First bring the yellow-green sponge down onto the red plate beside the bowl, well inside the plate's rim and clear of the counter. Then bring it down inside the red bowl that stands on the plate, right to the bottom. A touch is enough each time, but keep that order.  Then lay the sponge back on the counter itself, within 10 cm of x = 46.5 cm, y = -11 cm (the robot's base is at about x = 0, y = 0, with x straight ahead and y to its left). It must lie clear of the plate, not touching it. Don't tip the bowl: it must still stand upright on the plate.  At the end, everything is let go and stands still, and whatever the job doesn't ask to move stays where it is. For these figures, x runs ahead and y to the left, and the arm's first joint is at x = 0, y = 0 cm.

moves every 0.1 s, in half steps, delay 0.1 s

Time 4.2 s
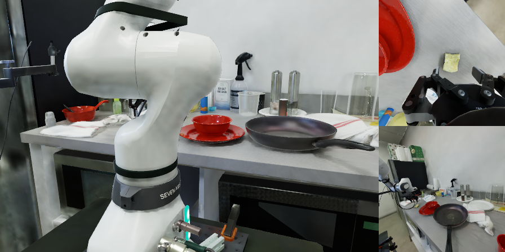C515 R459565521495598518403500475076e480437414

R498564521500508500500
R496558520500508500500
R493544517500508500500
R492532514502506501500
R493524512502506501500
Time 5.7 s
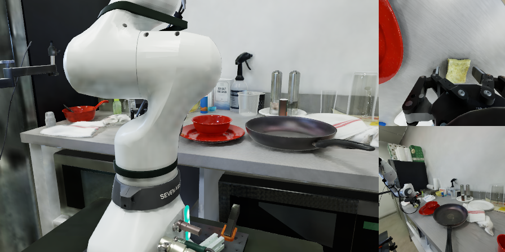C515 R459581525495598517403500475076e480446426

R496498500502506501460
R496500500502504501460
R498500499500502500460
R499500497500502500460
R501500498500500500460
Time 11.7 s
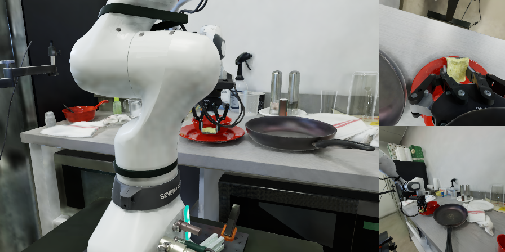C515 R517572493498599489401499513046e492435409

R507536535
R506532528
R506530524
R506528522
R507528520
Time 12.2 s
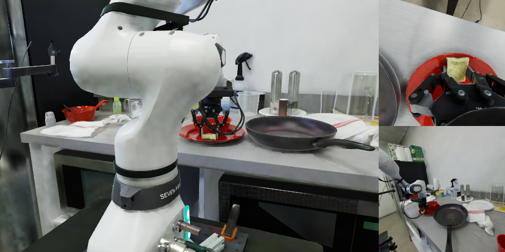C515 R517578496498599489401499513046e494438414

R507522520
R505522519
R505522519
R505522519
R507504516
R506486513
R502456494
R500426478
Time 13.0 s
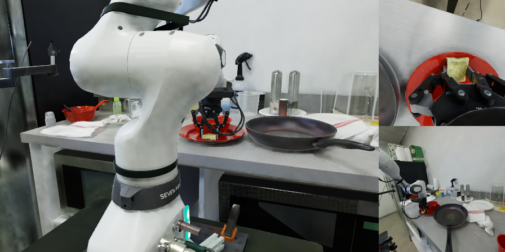C515 R517578496498599490401499512046e493438413

R500388474508500497490
R497360469510500497490
R500364496514500497490
R500378522516500498490
R500420549515500500490
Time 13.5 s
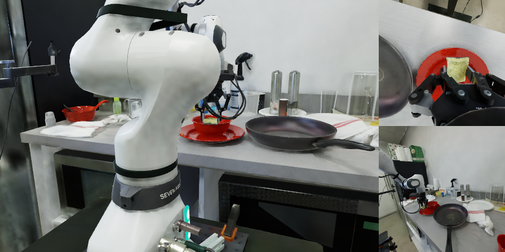C515 R519561498500600497401500513046e491433405

R503458568513498501490
R507482578511498500490
R510500592511498500490
R512510604513498499490
R514516609513498499490
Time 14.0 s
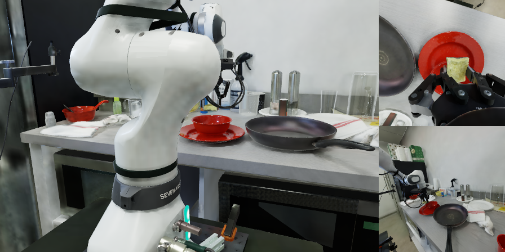C515 R519554509501600505401500513046e491433405

R511538597515500500490
R509558585516500498490
R507570569516500498490
R504578549513500499490
R501574535512500498490
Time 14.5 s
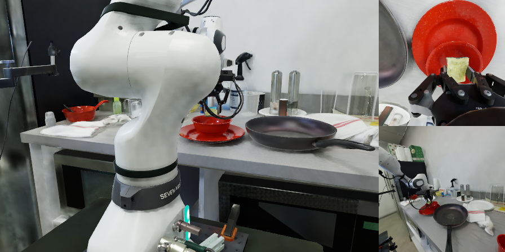C515 R521563523502599514401500513046e494439415

R499562523511498500490
R500538517509498499490
R499528513506498500490
R499520508
R500518506
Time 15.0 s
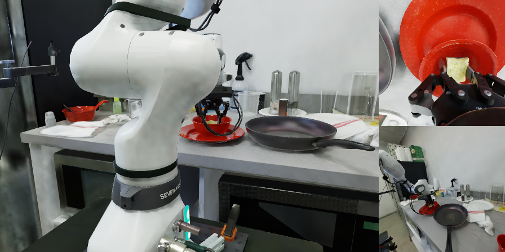C515 R522575526502598517401500514046e496445422

R500512506
R500512506
R500512506
R499510508
R499512508
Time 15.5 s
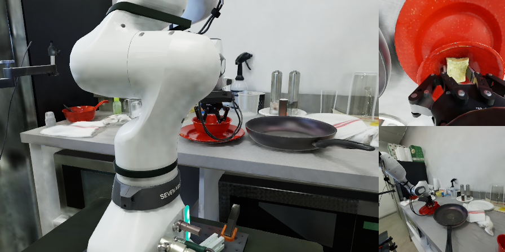C515 R522579526502598517401500514046e496446424

R499512508
R499512508
R500510506
R500508506
R500508506
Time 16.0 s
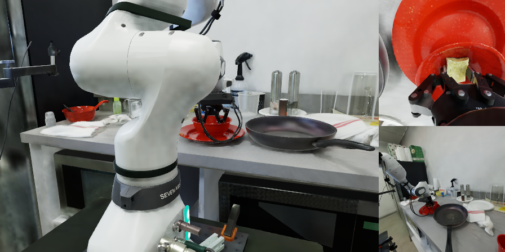C515 R522580526502598518401500514045e497447424

R500508506
R500508506
R500508506
R499508504
R499508504
R499508502
R499508502
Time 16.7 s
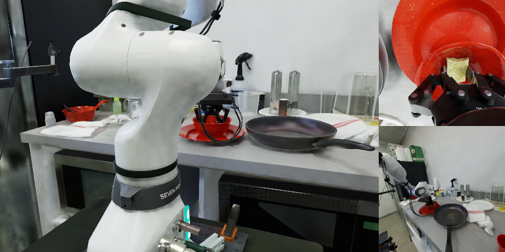C515 R522580527502598519401500513045e497447424

R497508501
R497508501
R497508501
R498508499
R498508499
R498508499
R498488499
R498470499
R498430499
R498392499
R502354484
R508330464
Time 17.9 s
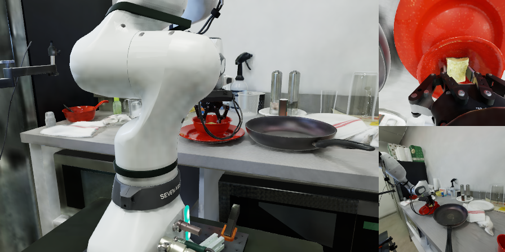C515 R522575528502598520401500513045e496446423

R506362459
R512398434
R515436409
R520458392
R524468380
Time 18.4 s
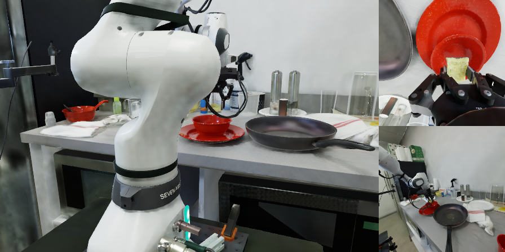C515 R526557524502598521401500513045e494437412

R527472379
R527472379
R517474403
R518474406
R520476402
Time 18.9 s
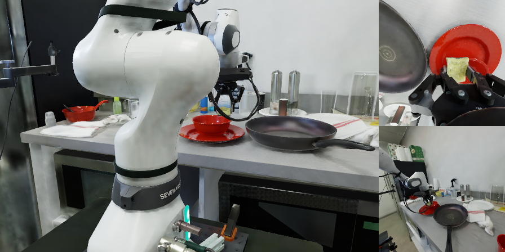C515 R532557507501598518401499512045e493432402

R525478394
R521476411
R521476409
R520476407
R524478398
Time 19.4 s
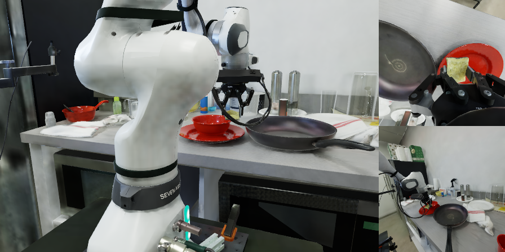C515 R537558493501598518401499512045e492430395

R519478415
R518480412
R519484411
R522490401
R516488418
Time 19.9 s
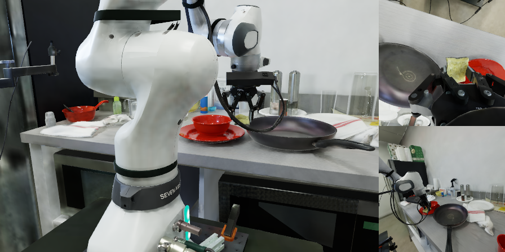C515 R543559479501598517401499512045e491428388

R512506427
R508526438
R508546437
R506536453
R505542467
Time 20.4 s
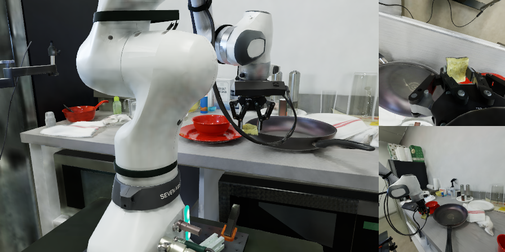C515 R546565467501598518401499512045e491427385

R502544484
R499546491
R498542495
R496534499
R495524502
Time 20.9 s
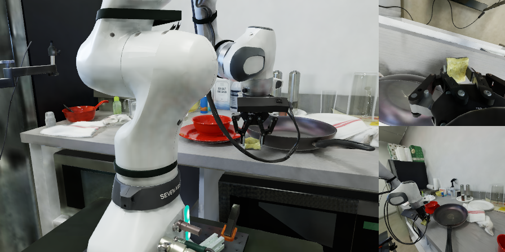C515 R548575463502598518401499513045e495429391

R496516505
R497510507
R498504510
R500502511
R500502511
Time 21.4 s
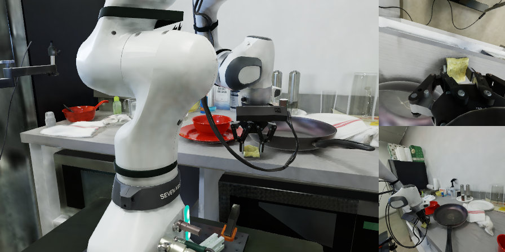C515 R547580462502598518401499513045e497431396

R501504509
R501500507
R501496507
R501494507
R501494507
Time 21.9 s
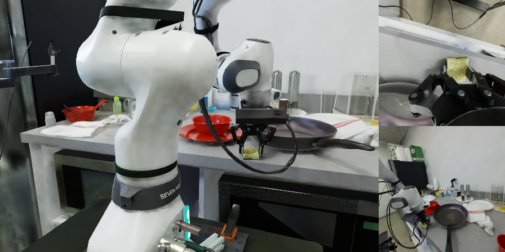C515 R547582463502598518401500513045e498432398

R501494507
R501494507
R502494505
R501494503
R502494501
R500496500
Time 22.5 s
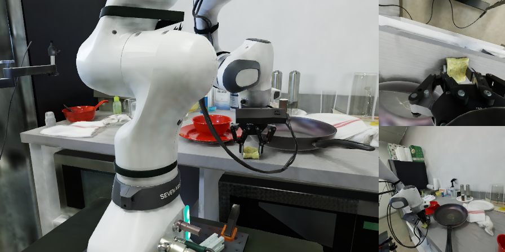C515 R547581464502598519401500513045e498432398

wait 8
R498496499500500500525
R498496499500500500525
R498496499500500500525
R498496499500500500518
R498498499500500500509
